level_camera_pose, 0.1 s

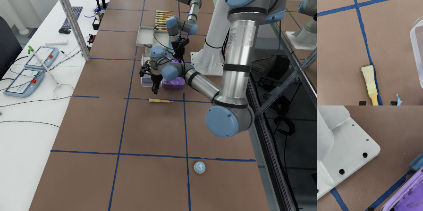R 198 952 1072, 32 90 -29, -66 0 -75, 22. L 5 896 722, 0 100 0, 28 0 96, 38. Camera 1009, 2 83 56, 100 -2 0
R549738518532590471434500425022 L501724431500600500528500596038

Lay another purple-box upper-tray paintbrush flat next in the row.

R549738518532590471434500425000 L497709447500600500565500576038
